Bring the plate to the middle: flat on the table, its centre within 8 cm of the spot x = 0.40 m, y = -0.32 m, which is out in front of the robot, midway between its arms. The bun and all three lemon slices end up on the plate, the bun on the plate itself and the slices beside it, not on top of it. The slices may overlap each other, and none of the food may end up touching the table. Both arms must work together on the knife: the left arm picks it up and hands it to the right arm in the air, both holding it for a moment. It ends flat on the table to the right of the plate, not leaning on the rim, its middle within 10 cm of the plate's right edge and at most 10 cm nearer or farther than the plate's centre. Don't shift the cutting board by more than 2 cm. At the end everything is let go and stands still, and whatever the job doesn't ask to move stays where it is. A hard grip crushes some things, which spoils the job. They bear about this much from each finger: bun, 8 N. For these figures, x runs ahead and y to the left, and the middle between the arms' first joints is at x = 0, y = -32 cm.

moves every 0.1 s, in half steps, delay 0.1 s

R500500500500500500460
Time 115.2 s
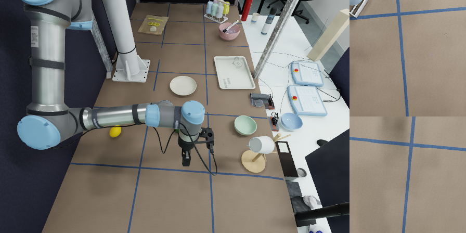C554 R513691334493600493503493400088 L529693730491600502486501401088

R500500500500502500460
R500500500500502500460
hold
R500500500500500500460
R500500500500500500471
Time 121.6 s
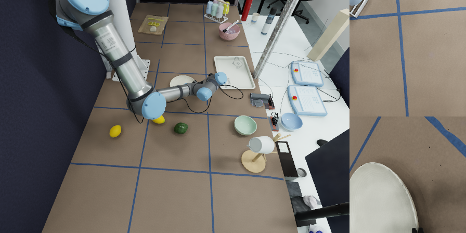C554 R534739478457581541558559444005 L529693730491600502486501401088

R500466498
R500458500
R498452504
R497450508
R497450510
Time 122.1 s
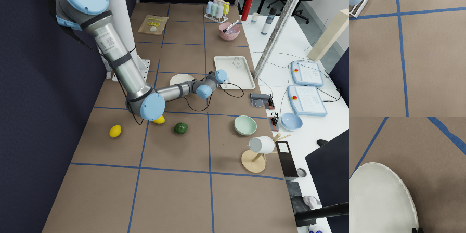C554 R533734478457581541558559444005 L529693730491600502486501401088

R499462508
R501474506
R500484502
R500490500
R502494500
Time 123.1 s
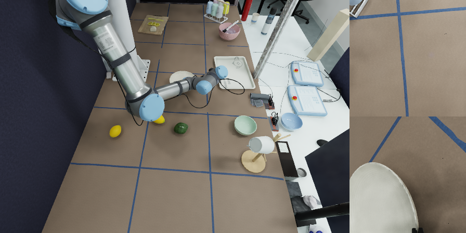C554 R533729479457581541558559444005 L529693730491600502486501401088

R494506519498504500496
R488512540496508498496
R481518565494514499496
R474522592494520497496
R469524612494526497496
R463522631496530496496
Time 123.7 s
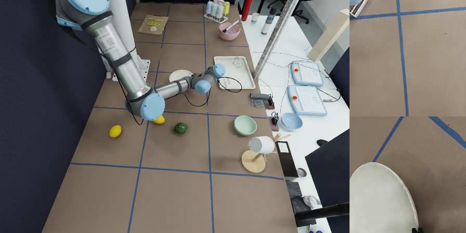C554 R532731486460582541555558440005 L529693730491600502486501401088

R458516642498534496496
R455510648502536498496
R452504646506538499496
R453498636508536501496
R459494617508532503496
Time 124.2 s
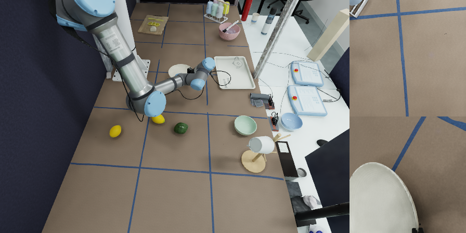C554 R526733505469583547545556430005 L529693730491600502486501401088

R468494590508524503496
R477494561506516503496
R486496538504508502496
R492498521
R495500513
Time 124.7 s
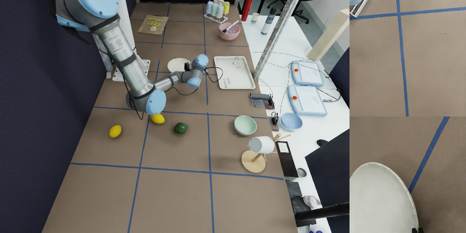C554 R521732518474581553535559428005 L529693730491600502486501401088

R497502508
R497502506
R499502506
R498500504
hold
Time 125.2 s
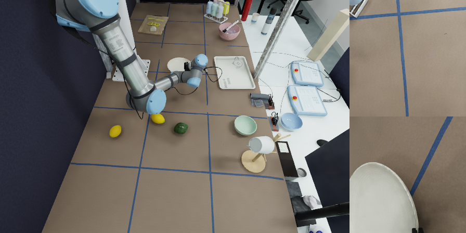C554 R521732519474580553535559428005 L529693730491600502486501401088

hold
hold
hold
R500506498 L500500500500500500474
R500512498 L500500500500500500474
R500522498 L500500500500500500474
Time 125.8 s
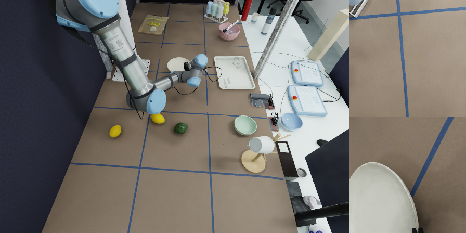C554 R521733519474580553535559428005 L529693730491600502486501401088

R500534500
R500540500 L500500500500500500485
R500536500
R500532500
R500520500
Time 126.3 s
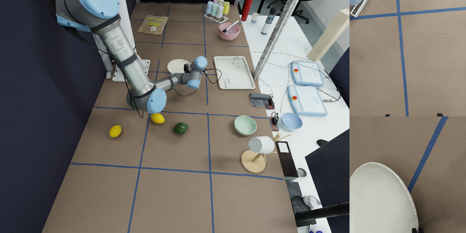C554 R521738519474580553535559428005 L529693730491600502486501401062

R500512500
R500506500500500500522
R500502500500500500522
R502500498500500500522
R502498496500500500522
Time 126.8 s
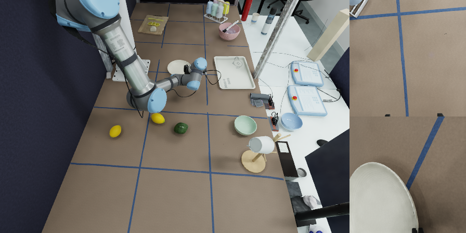C554 R521739519474580553535559428007 L529693730491600502486501401062

R505490491500500500518
R507484487
R508478483
R508476481
R508476481
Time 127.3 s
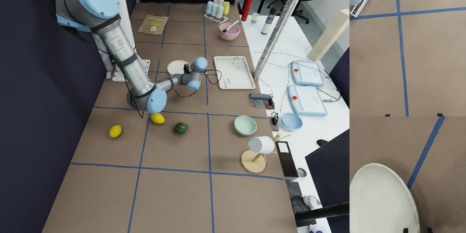C554 R521737518474580553536560428026 L529693730491600502486501401062

R508478483
R506480485
R505482487500500500522
R503482490500500500522
R501482492500500500522
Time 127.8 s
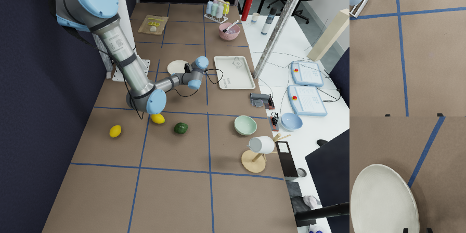C554 R522734516474580553536560428026 L529693730491600502486501401062

R501484494500502500522
R502484496500502500515
R502486496
R502488496
R502488496
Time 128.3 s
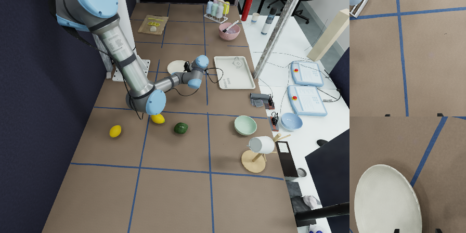C554 R522732516474580554535560428048 L529693730491600502486501401062

R502490496
R502490496
R502490496
R502490496
R502492496
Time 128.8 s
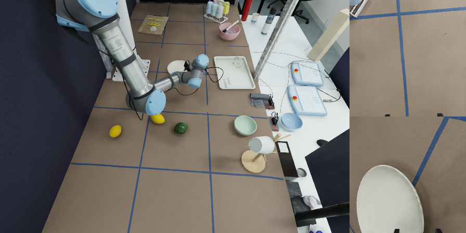C554 R522730516474580554535560428048 L529693730491600502486501401062

R501492494
R501492494
R501490494
R502490496
R500492496
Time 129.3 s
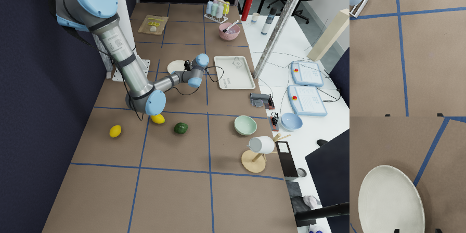C554 R522729516474580554535560428048 L529693730491600502486501401062

R500494496
R500496496
R502498496
R502498496
R502498496
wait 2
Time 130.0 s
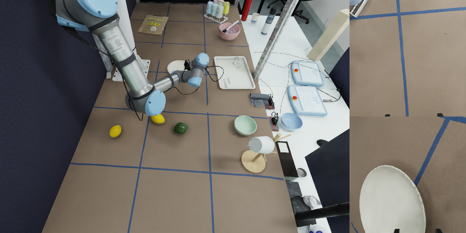C554 R522728516474580554535560428048 L529693730491600502486501401062

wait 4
R496504502498500498500
R485508506495500494500
R469512510492500487500
R447516514488502479500
R427516512484502470500
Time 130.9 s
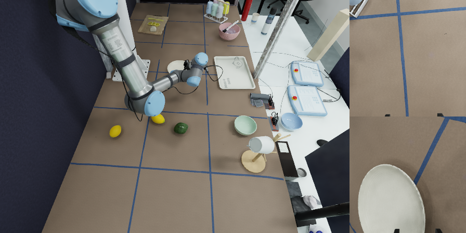C554 R520729516477582552537557426048 L529693730491600502486501401062

R410508506480502462500
R395494496477502454500
R387474483474500451500
R385450465472498445500
R389426448471496443500
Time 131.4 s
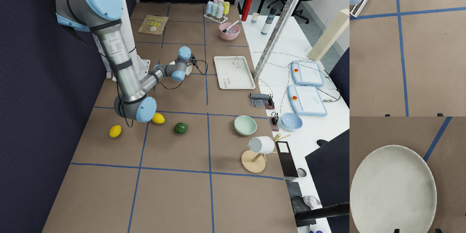C554 R506729516496591542547539420048 L529693730491600502486501401062

R398402435471494443500
R411386426472494445500
R424376420474494449500
R441376422477494454500
R456390433482494462500
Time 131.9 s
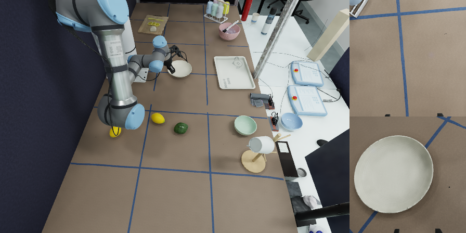C554 R492714506522593529556512418048 L529693730491600502486501401062

R470414447487494471500
R482442466490496481500
R490466481495498489500
R495482491497498494500
R496492496
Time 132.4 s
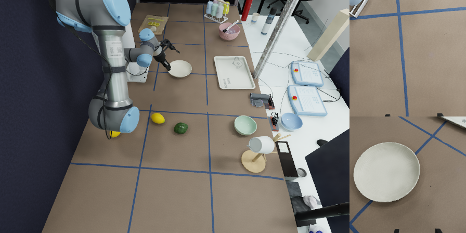C554 R489703500533591524559500419048 L529693730491600502486501401062

R498496498
hold
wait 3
L498504496
L490512487504500502500
L479526474508498503500
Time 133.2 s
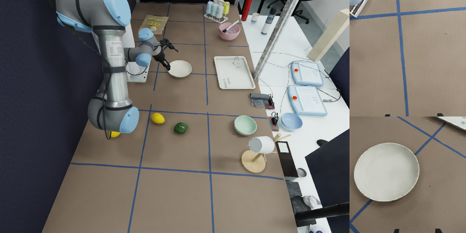C554 R488703499533591524559500419048 L529694729491600502486501401062

L467540455515498506500
L451554437521498508500
L437566421525498507500
L421574406529498505500
L407578394530498503500
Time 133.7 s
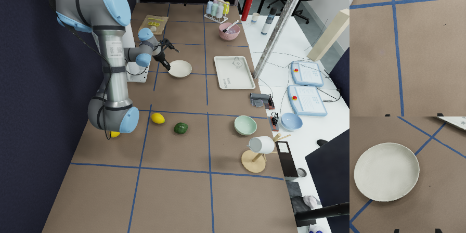C554 R488703499533591524559500419048 L524700722488599510487509401062

L396576383530498499500
L387572374530498495500
L378564369525498491500
L374554363521498488500
L369544362516496484500
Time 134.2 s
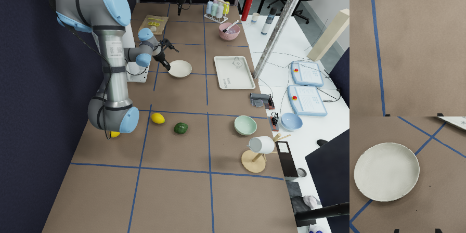C554 R488703499533591524559500419048 L508711705488596526489524404062

L368532362510496483500
L370522364504496481500
L372512370500494484500
L381502379494494485500
L391496390492494487500
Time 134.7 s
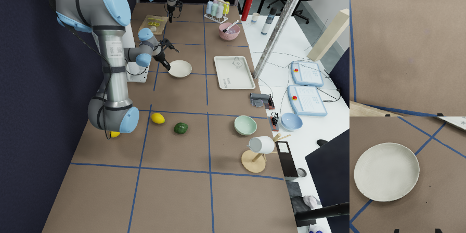C554 R488703499533591524559500419048 L487717683496595531493530405062

L405492404491494489500
L423490422491494491500
L443490444493494495500
L464492464496496496500
L480496480
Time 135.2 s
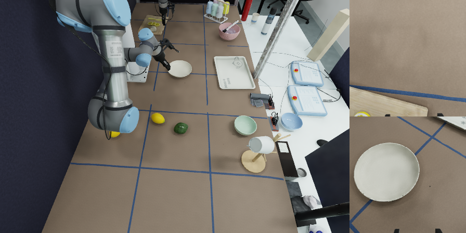C554 R488703499533591524559500419048 L475716671500596527498527404062

L489498489
L495498494
L498498496
hold
hold
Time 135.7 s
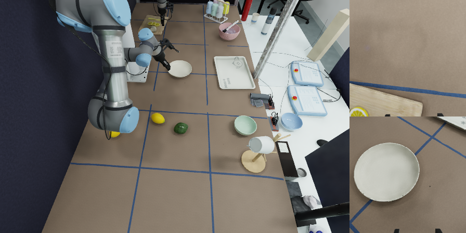C554 R488703499533591524559500419048 L473715669500597526498526403062

hold
L494504503
L483518506498502498500
L463534510496502496500
L440552519491502495500
L419562527487502493500
L401564535481500494500
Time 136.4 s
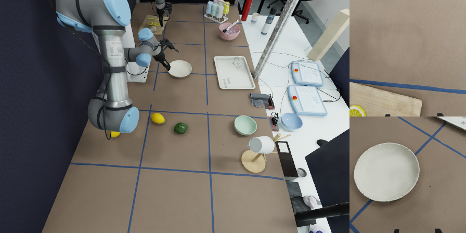C554 R488703499533591524559500419048 L468720670502597524498524403062

L390558543477498495500
L387546547473496497500
L391530551470494501500
L403514549470492503500
L421500545471490507500
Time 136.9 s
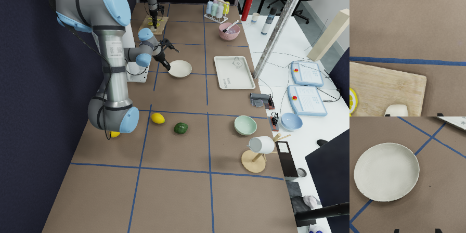C554 R488703499533591524559500419048 L452727677504599511500511401062

L440490537475490507500
L459488529481490506500
L476490519489494505500
L487494512492496503500
L495498507
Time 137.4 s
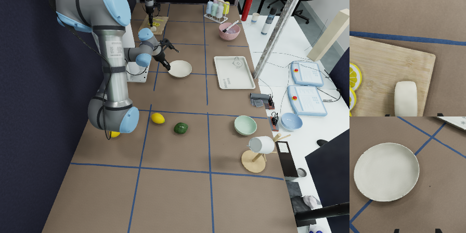C554 R488703499533591524559500419048 L444726681500600501504501400062

L498500504
hold
hold
hold
hold
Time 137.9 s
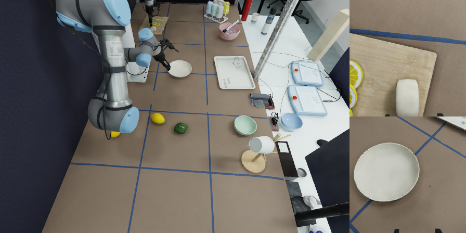C554 R488703499533591524559500419048 L444726681500600499504499400062

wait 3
L506508503
L513518507
L519526510500498500500
L523532511
L519538508
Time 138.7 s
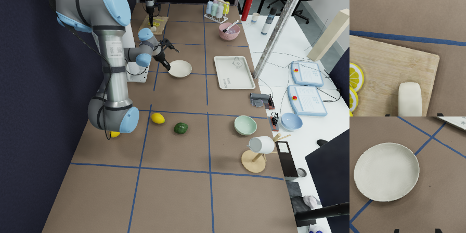C554 R488703499533591524559500419048 L446728683500600500504500400062

L515542504
L508546501
L504546500
L502546500
L500544500
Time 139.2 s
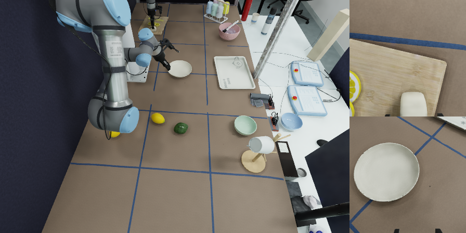C554 R488703499533591524559500419048 L447734683500600500505500400062

L500540500
L500532498
L500526498
L500516498500500500468
L500510498500500500468
